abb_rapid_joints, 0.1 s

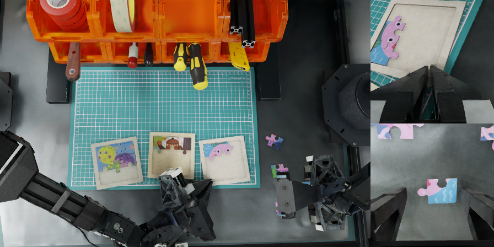R joints 54 -2 49 0 43 51, -203 -320 24, 0 0 -100, 100 5 0, 51. L joints -35 47 -10 74 58 -98, -181 -83 19, 50 -69 -52, -86 -42 -28, 0. Camera -186 -10 790, 19 -3 -98, -2 -100 3
T_ROB_R: MoveAbsJ [53.6,-2.3,49.1,0.1,42.7,50.7], vmax, fine, tool0;
T_ROB_R: g_MoveTo 51.2;
T_ROB_L: MoveAbsJ [-35.2,47.0,-10.3,73.7,58.1,-98.0], vmax, fine, tool0;
T_ROB_L: g_MoveTo 0.0;

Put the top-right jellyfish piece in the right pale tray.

T_ROB_R: MoveAbsJ [54.3,-1.7,49.6,0.2,42.6,51.2], vmax, fine, tool0;
T_ROB_R: g_MoveTo 52.3;
T_ROB_L: MoveAbsJ [-35.1,47.2,-10.1,72.9,57.7,-97.6], vmax, fine, tool0;
